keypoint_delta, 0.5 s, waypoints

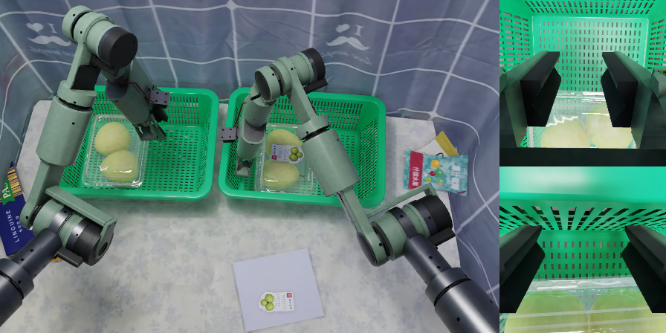R -17 1116 551, -14 99 10, 8 -9 99, 52. L -180 1017 568, 22 98 3, -3 4 -100, 28. Camera 1180, 0 91 42, 100 0 0

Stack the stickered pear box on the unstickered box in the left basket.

R503500500502500496502500504 L501500499499501496500501505
